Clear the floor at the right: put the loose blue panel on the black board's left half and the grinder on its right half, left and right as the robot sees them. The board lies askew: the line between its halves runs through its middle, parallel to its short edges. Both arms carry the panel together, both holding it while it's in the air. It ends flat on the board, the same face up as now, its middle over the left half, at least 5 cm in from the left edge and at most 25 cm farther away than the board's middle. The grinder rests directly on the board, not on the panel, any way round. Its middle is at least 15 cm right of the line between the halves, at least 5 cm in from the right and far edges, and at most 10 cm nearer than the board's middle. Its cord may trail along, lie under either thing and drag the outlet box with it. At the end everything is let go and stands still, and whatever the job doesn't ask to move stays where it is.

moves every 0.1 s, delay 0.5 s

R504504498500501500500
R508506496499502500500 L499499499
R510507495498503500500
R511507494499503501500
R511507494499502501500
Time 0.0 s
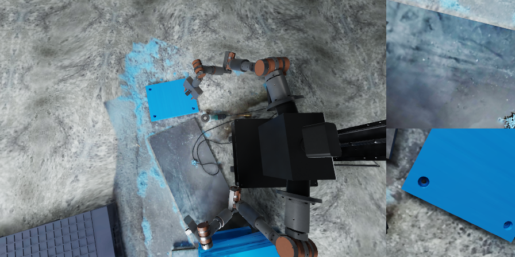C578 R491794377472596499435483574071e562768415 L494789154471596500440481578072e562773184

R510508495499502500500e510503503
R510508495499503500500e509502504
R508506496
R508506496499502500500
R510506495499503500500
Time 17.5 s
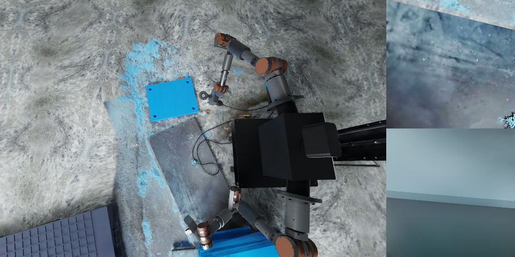C578 R536852392468594509524499597056e561734445 L494790154471596500440481578072e562773184

R497499511500503501490
R496499513500504501490
R496499513500504500490
R496499513500505500490
R496499514500505500490
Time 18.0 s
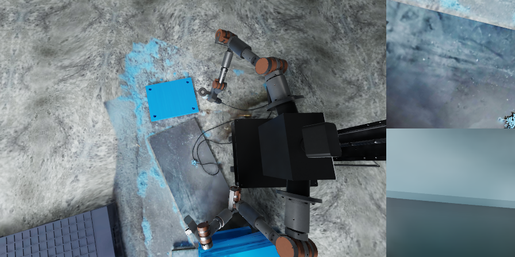C578 R534852399469594512531499595056e562730448 L494790154471596500440481578072e562773184

R496499514500504500490
R496499514500504500490
R497499510500503500490
R497499510500504501490
R496500512500504501490
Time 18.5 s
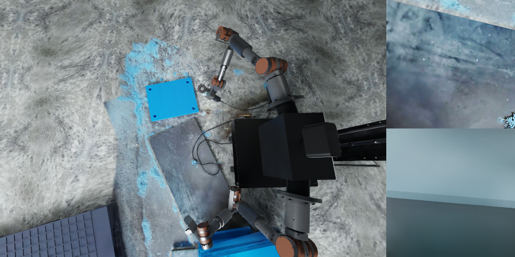C578 R533852406469594514539499592056e563727450 L494790154471596500440481578072e562773184

R496500514500504500490
R496499514500505500490
R496499514500505500490
R496499514500504500490
R495499514500504500490
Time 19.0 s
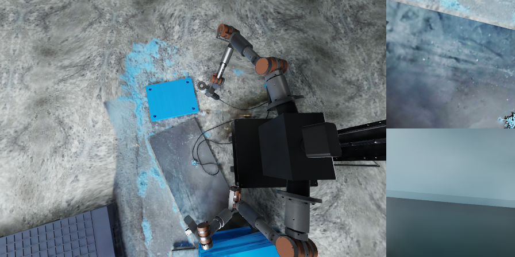C578 R531852412470594516545499589056e564725451 L494790154471596500440481578072e562773184

R496500510500503500490
R496500510500503501490
R496500512500504500490
R496500513501505500490
R495500513500505501490
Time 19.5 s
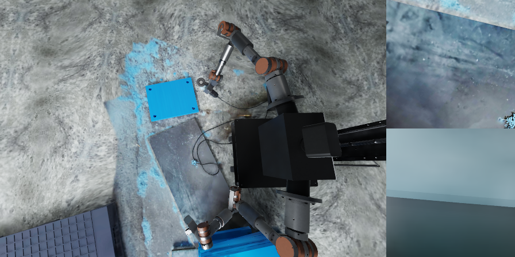C578 R529852420472594518552499585056e565722453 L494790154471596500440481578072e562773184

R495500513500504500490
R496500514500504500490
R495500513500504500490
R497500509500503500490
R497500509500503501490
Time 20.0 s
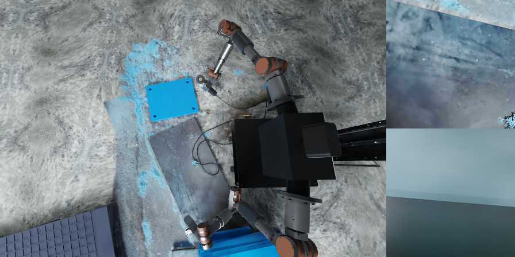C578 R527852425472594520558500582056e565720453 L494790154471596500440481578072e562773184

R496501512500504500490
R496501513500505500490
R495500514500505501490
R495501513500504500490
R495501513500504500490
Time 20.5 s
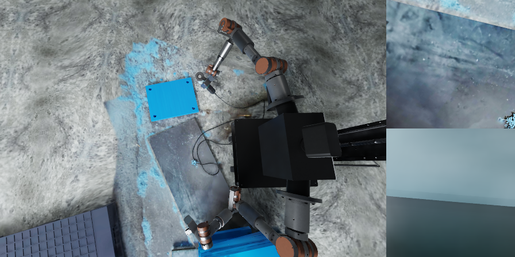C578 R525852431474594521562499578056e565719454 L494790154471596500440481578072e562773184

R495500513500505500490
R497500509500503500490
R496500508500503501490
R496500512500504500490
R496501513500504500490
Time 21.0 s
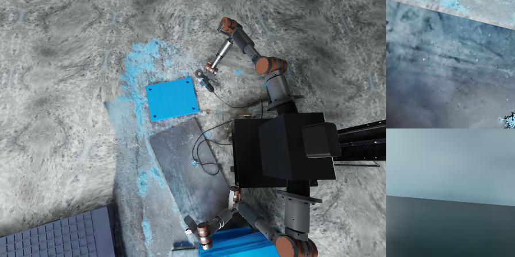C578 R523853438476594523569500573056e566718454 L494790154471596500440481578072e562773184

R495501514501505500490e504503501
R495501513500505500490
R496501514500505500490
R496501514500505500490
R497500508
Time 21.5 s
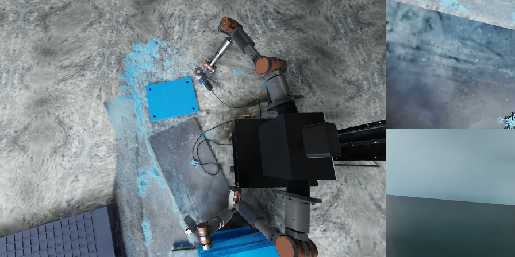C578 R521853444478594525573499568056e566718455 L494790154471596500440481578072e562773184

R497500508500503501490
R495500512500504500490
R495500514500504500490
R495501514500504501490
R495501513500505500490
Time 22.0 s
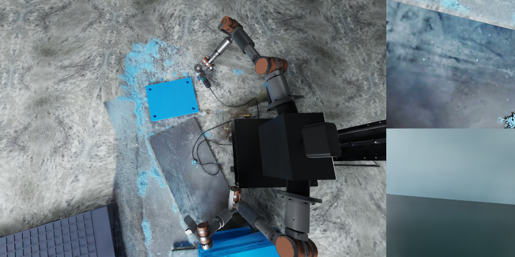C578 R519854451480594527578499562056e566718455 L494790154471596500440481578072e562773184

R496501513501505500490
R495501513500504500490
R497500508
R497500508500503501490
R495501512500505501490
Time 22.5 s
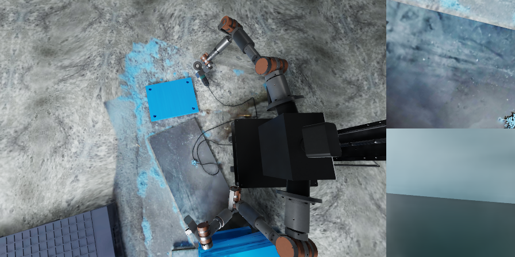C578 R517854457481594528582499557056e566718455 L494790154471596500440481578072e562773184

R495501514500505500490
R496501513500504500490
R496501513500505500490
R495501513500505500490
R495500513500504500490
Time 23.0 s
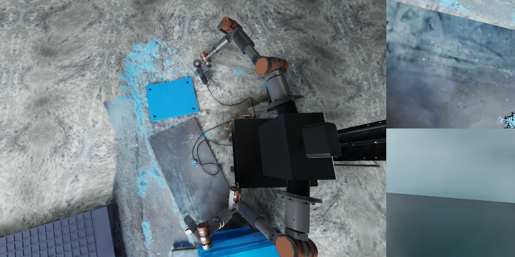C578 R515855462483594529586500551056e566719454 L494790154471596500440481578072e562773184

R497500508500503500490
R497502508500504501490
R496504511500505501490
R496504512501505500490
R496504512500505500490
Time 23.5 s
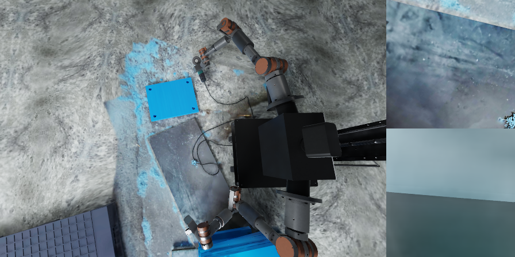C578 R513856470486594530590499544056e565722453 L494790154471596500440481578072e562773184

R495504512500504500490
R496504512500505500490
R496504509500504501490
R497506508
R498509508
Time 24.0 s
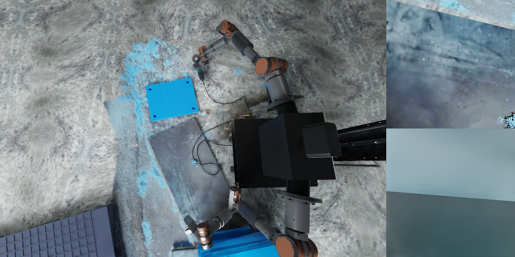C578 R511857476489594532593499537056e564725451 L494790154471596500440481578072e562773184

R498510507
R498509506
R498507506
R498506506
R499506505
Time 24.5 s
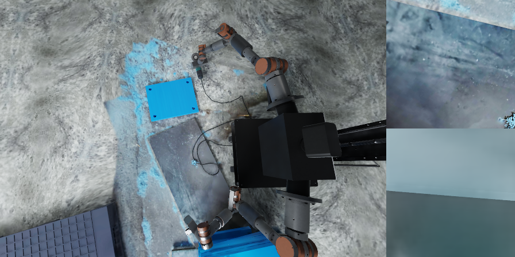C578 R510861481490594533595499533056e563730449 L494790154471596500440481578072e562773184

R499506504
R499505504
R499504503
R499503503
R499504502
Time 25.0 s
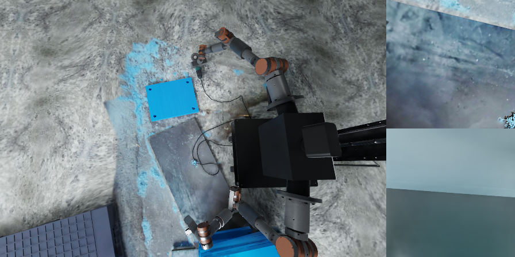C578 R509865484490594533595499532056e563736446 L494790154471596500440481578072e562773184

R499504500
R500504500
R500504500
R500503500
R500502500
